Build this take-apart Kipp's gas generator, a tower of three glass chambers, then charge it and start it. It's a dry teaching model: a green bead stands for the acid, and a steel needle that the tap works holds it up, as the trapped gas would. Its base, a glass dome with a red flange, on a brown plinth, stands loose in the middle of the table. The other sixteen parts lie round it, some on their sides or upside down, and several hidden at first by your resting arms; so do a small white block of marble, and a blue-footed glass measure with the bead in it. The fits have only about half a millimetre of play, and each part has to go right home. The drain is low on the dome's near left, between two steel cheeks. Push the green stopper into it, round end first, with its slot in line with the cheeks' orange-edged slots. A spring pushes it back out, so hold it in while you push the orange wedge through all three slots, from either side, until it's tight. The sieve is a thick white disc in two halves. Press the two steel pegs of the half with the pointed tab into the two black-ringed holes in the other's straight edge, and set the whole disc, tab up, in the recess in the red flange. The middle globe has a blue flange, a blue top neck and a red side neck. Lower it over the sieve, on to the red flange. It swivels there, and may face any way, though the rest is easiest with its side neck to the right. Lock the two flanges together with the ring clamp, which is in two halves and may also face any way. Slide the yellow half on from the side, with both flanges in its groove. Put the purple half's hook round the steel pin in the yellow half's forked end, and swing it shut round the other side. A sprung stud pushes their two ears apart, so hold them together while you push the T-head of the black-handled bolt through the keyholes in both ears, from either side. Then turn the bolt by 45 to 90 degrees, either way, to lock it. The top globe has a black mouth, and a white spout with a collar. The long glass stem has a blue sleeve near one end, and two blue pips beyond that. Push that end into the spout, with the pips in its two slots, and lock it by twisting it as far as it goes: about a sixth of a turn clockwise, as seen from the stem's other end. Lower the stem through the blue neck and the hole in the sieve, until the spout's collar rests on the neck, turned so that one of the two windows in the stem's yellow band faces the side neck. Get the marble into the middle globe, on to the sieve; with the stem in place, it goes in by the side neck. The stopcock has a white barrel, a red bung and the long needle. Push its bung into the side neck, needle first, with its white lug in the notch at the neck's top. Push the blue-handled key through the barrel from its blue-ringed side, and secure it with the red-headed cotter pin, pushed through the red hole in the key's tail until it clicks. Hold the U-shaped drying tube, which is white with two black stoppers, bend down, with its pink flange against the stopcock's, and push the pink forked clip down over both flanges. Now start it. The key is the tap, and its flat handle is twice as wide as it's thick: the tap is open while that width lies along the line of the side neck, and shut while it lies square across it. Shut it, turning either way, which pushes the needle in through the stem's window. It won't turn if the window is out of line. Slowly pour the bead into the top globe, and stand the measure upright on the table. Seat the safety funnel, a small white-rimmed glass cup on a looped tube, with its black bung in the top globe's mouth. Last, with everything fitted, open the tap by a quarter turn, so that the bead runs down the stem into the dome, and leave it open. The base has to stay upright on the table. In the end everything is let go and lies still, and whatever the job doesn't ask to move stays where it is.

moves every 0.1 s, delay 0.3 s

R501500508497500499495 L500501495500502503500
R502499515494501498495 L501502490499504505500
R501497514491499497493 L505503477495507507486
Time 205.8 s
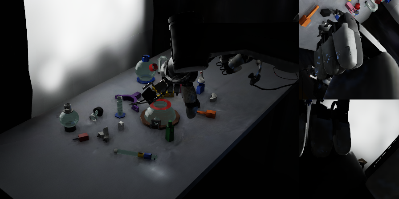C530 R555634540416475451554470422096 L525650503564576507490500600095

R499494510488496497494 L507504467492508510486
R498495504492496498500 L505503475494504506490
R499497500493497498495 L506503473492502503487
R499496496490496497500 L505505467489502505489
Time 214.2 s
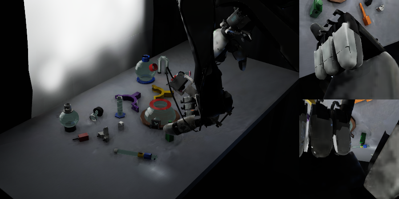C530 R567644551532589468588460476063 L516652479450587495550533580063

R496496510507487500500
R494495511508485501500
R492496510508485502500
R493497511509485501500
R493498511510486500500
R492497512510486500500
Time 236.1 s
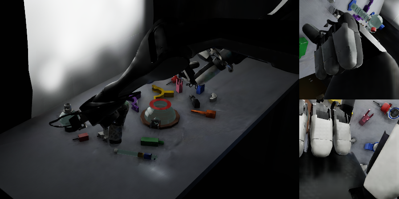C530 R528644569454521587545421542062 L477670488554584497509498600034

L524507514499499490500
L521508511499499493500
L517509507499499495500
L515508505499500495500
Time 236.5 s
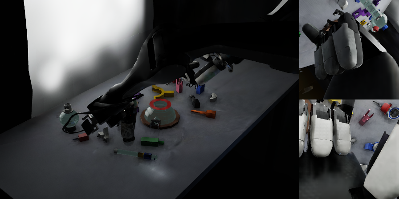C530 R528644569454521587545421542062 L486673493566575496507499600034

L513507504499500496500
L509505503
L507505501
L507505500
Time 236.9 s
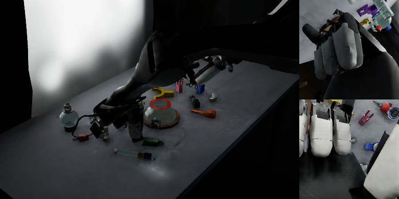C530 R528644569454521587545421542062 L492676496570571496506500600034

L508506500499500499500
L508506500
L508506500
L505504500500500499467
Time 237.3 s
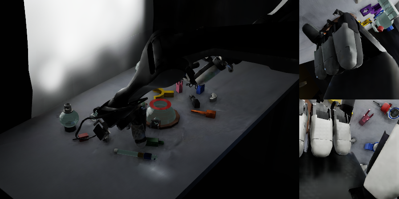C530 R528644569454521587545421542062 L493677496570571496505500600034

L504502499500501499467
L502501500500500500481
L501501500500500500483
L501501499500500500483
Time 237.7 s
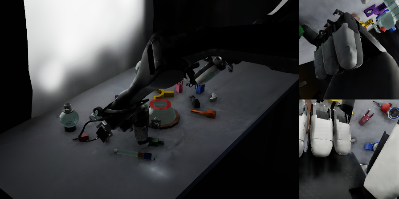C530 R528644569454521587545421542062 L495679496571570496505500600020

L501500499500500500483
hold
hold
hold
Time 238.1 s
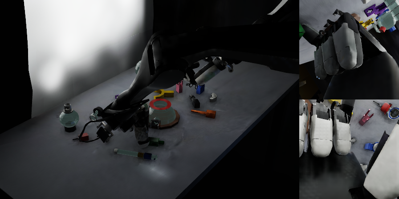C530 R528644569454521587545421542062 L495679496571570496505500600020

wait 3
R504499496497498500500 L499491501
R507498492495496500500 L497482501
R513501489490494501491 L496484502
R518504488486492503491 L495490502
R520508489486493503490 L498496501
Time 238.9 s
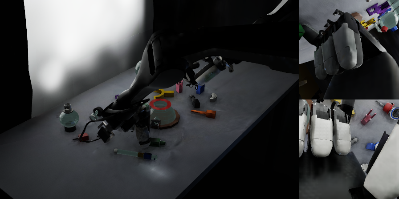C530 R528644566451523584544423547062 L496678495571570494506502600020

R521510492488494503494 L499498501
R520511491488493503493
R520512491488493503495
R522515492485495502492
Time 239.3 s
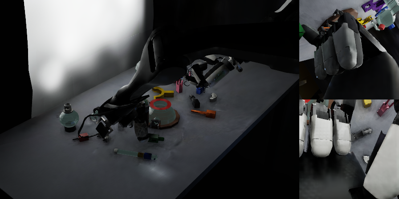C530 R534647561442536573541435564052 L495675496571570495506501600020

R523517491484495502494
R520515489485494502495
R516514489486495501500
R512511490489495501500
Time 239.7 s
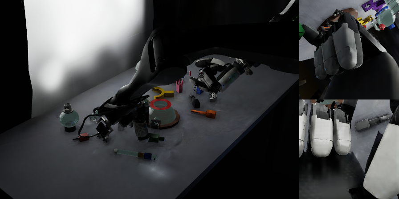C530 R542651555433546558536451579044 L495675496571570495506501600020

R509509490489496502500
R508507491490498502500
R506507493491498502500
R505506494492498502500
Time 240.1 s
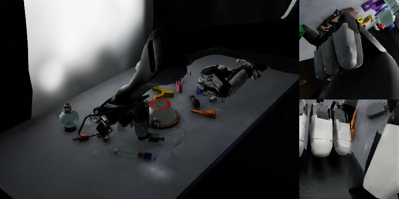C530 R547655552428552546532466588042 L495675496571570495506501600020

R503505494491499503500
R503505493490500503500
R502505492490500504500
R501504494493499503500
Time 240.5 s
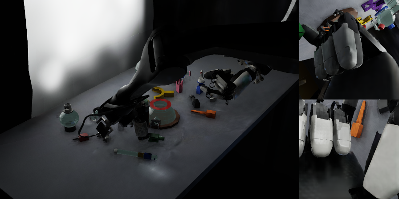C530 R548656550426555538531478592042 L495675496571570496506501600020

R501504497496499501500
R500502499
hold
hold
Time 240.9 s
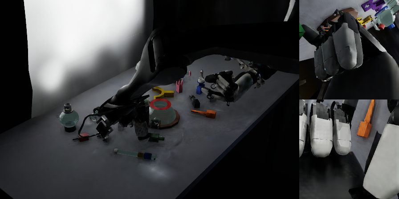C530 R549658548423555533532488594042 L495675496571570496506501600020

hold
R504506494499501497500
R507512488497501494500
R511520480495501491495
R514524474494500489495
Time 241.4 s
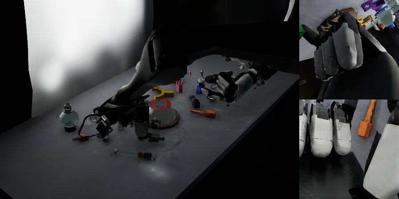C530 R549658548424556533532489594042 L495675496571570496506501600020

R513522476494500490500
R511520479495500491500
R509519482495500492500
R507517484496500493500
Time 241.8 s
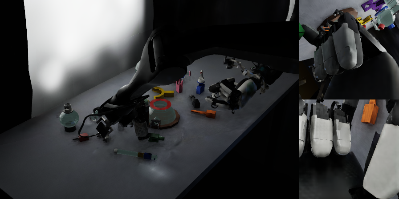C530 R553666540432567529531491595038 L495675496571570496506501600020

R505512488497500495500
R501511491498500497500
R499511494499500498500
R498511495499500498500
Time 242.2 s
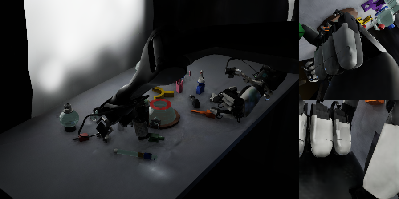C530 R556672535439575526531493595038 L495675496571570496506501600020

R498509497499500498500
R497507498
R496506500
R495507501
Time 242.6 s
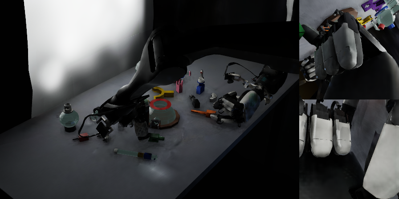C530 R556676533441577524531494595038 L495675496571570496506501600020

R495506501
R496503500500500500465
R498501499499500500465
R499500500500500500480
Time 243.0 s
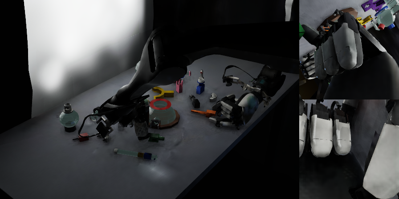C530 R555679533441577524531494595038 L495675496571570496506501600020

R499500501500500500486
R499500501500500500486
R499500501500501500486
hold
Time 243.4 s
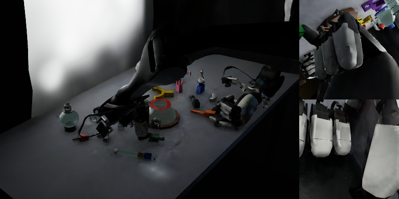C530 R554679533441578523531495595018 L495675496571570496506501600020

hold
hold
hold
hold
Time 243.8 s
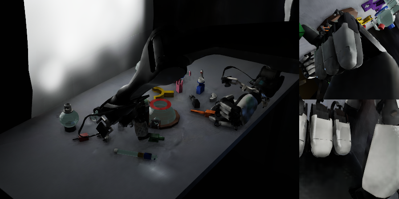C530 R554679533441577523531495595018 L495675496571570496506501600020

hold
R496491495 L503495498499501497490
R492482489501500499490 L507490497499501494490
R486479478500499499490 L509484496498501491490
R481481471 L511481493496501489490
R484487476 L507485495498501492490
R484494474499498500490 L507487496498502492490
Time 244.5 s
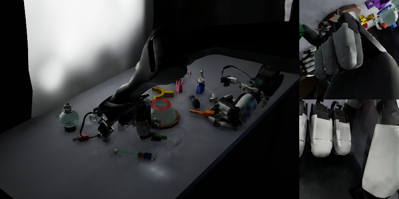C530 R552675529443579524531493595018 L498672494577563493507504600020

R481497469500497500490 L510488494496502490490
R480497468500497501490 L509489495497502491490
R478500466499497501490 L510490495497502490490
R477504466499497501490 L513491493496502488490
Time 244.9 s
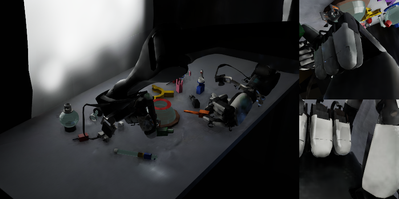C530 R545673521444579525530491595018 L503667491585551487510509599020

R481504472499497501490 L511494495497502491490
R480505478498498502490 L512495492495503490490
R476505480498498502490 L514494488492503487490
R474504488 L513493488492502486490
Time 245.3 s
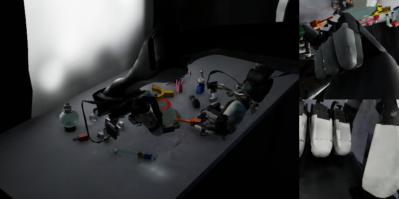C530 R538674510442579522527493596018 L508663489591537483513512598020

R475501493 L513493490493502486490
R484499497 L512494490493502486490
R492498499 L511496490493502487490
R498499499 L507499493495501491490
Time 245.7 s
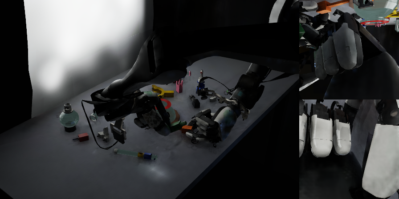C530 R529676506442579520526494596018 L513660485596517478519520596020

L506499495496500492490
L506498495495500491490
L506498495495500491490
L504500497497500495490
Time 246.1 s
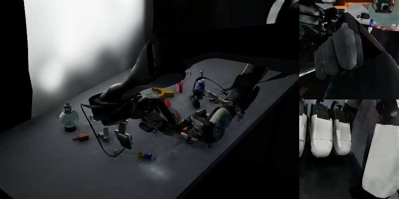C530 R528676505441578520526494596018 L517658482597500476523524594020

L505500497497499494490
L506499496496499491490
L506500495495499490490
L504502497496500494490
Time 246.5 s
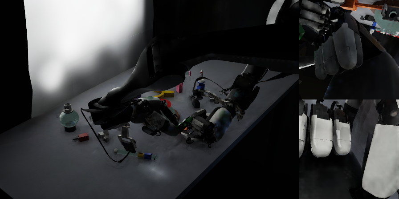C530 R528676506441578520526494596018 L519657480597489477525527593020

L502502498
hold
hold
hold
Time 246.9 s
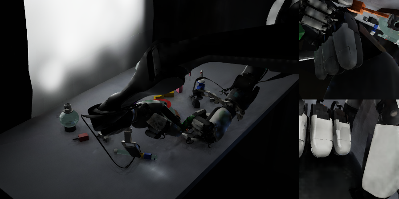C530 R527676506441578520526494596018 L521657479596480479527530592020

R505500500500498502490 L501493498501496499490
R510500500501497504490 L502486497501493499490
R505500501500498503490 L510479492501490496490
R499503502 L518475491501486494490
R496500501 L526478489500486493490
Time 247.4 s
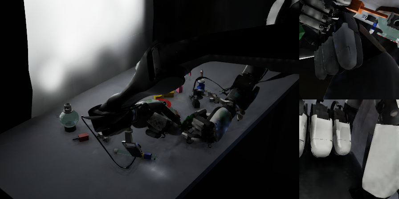C530 R528674504437575519523495597018 L521655480596478483523528593020

R497499501 L529483488499486492490
L528488492498486491490
L527493494497486491490
L519497495498492495490
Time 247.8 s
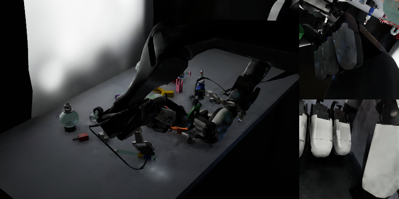C530 R528675505438576519523495597018 L528646479595470503504522598020

L516498496498492495490
L514498500498487494490
L512499498498492495490
L513501497497493494490
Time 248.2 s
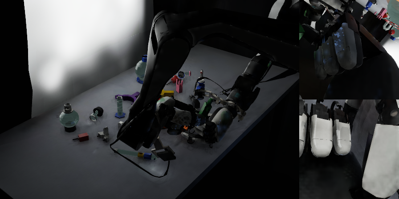C530 R528676505438576519523495597018 L535645478591463519489523597020

L509502503498488493490
L509502501498492494490
L510503500497492494490
L504503504498487493490
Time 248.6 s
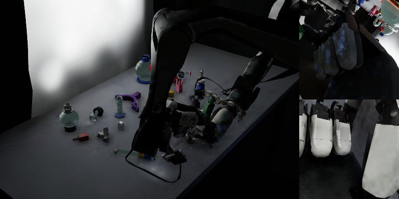C530 R528676505438576519523495597018 L536645480584458535474526593020

L503503504498487492490
L504503503498489492490
L503502503499491493490
L503501502500495496490
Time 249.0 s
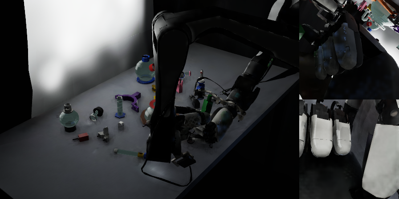C530 R528676505438576519523495597018 L537646481574453548463531587020

L504500500
L503499500
hold
hold
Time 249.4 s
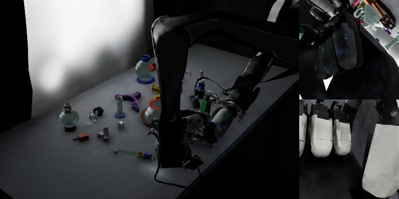C530 R528675505438576519523495597018 L537647482567449555458534584020

hold
R508500499501499500490
R515500498502498501490
R516494499503497503490
R515491503504497503490
R504481512502500505490
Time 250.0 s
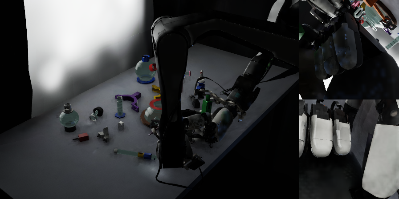C530 R529675505436574519521494597018 L538647482566449555458535584020

R496474520500502507490
R494478518500503505490
R490479521498505504490 L496501502498499502490
R487478524495508504490 L492502504497498503490
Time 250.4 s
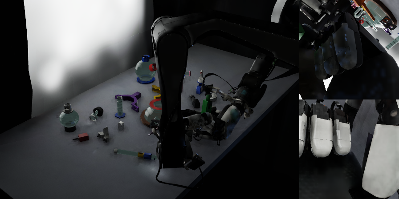C530 R532669507431570520520492598018 L538647482566449555458535584020

R486477523494508504490 L491501504497498504490
R485479526494509503490 L487502507495496507490
R483481529493511503490 L483503509493493509490
R485485525493509503490 L485502507494494508490
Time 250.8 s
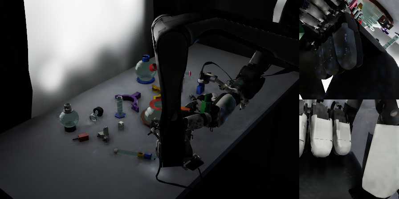C530 R528661515429567522529499596018 L536648483567453558455536582020

R483490523492510503490 L484502507494494509490
R479493524490512503490 L480503510493493512490
R476503522489514502490 L478502511493492513490
R476512517488513501490 L479500510494492514490
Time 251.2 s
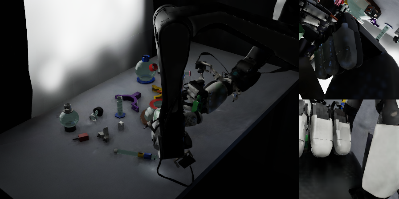C530 R522656524430567524541510591018 L530650486566467567443536574020

R485512506492507500490 L480500509494492514490
R494505499498502500490 L481501509493492513490
R499501497 L482501508493492513490
L483501508494493512490
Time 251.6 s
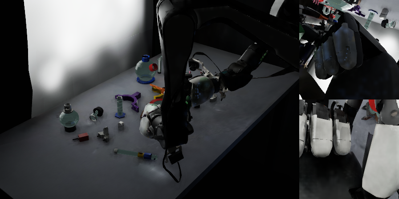C530 R514658533434570527556522580018 L520652489562488577428529563020

L485501507493493512490
L485503506492493512490
L487504505492493511490
L489505505492494510490
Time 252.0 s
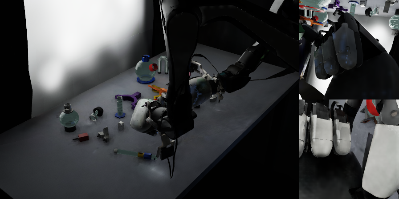C530 R514658533433569527555522580018 L512654491553510584416520550020

L491507504491494509490
L491508503490494509490
L493510503489494508490
L495512503489495508490
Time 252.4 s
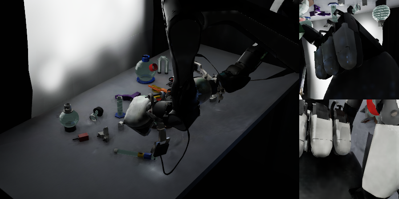C530 R514658533433569527555522580018 L505658491541532586409511539020

L496515503489495507490
L495518502488494506490
L496520504488494505490
L496520507490494505490
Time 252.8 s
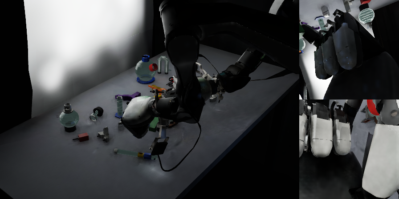C530 R514658533433569527555522580018 L501663489528553580405505529020

L499513508495496503490
L501511511497497502490
L500512511496497502490
L497511510497497503490
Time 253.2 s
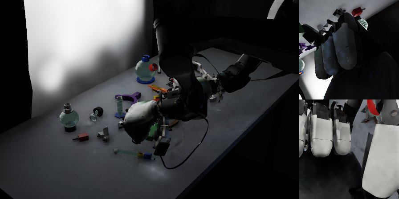C530 R514658533433569527555522580018 L500671489518566573402503521020

L500507509
L501504508500499501490
L500503508
L499502509500499501490
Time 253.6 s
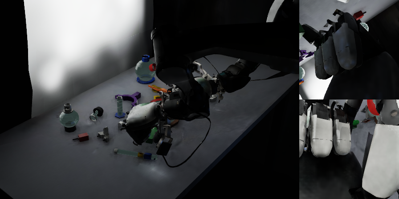C530 R514658533433569527555522580018 L499674492514570570402501518020

L500502510
L501502510500499500490
L500501507
L499500505
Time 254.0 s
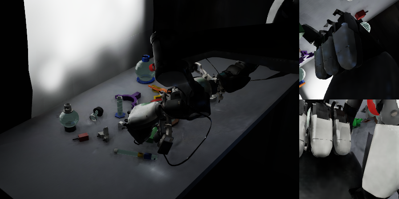C530 R514658533433569527555522580018 L499675494512571570401500517020

L499500503
hold
hold
hold
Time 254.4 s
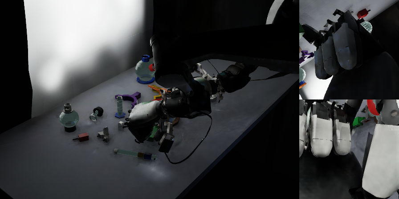C530 R514658533433569527555522580018 L500675496512571570401500516020

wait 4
R497498497499500497490 L499500497503499498490
R495495495498499493490 L498500494507498497490
R487494497500501488490 L498500496504499498490
R481495502502504486490 L498501499
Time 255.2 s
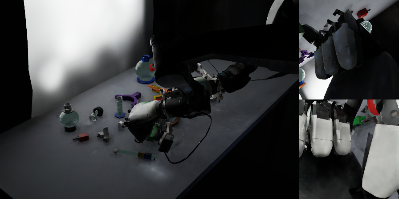C530 R514658532434570527556522580018 L500675497512569572401501515020

R477497511503507484490 L500499503
R477500515504507484490 L501499504
R478501516504507485490
R480502515504507485490
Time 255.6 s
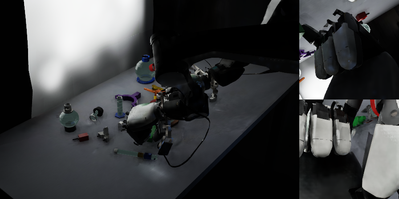C530 R508658533450582530562510577018 L499675496512566574401502514020

R483502511502505484490
R484501508501504483490
R484499503500502483490
R485497499499500482490
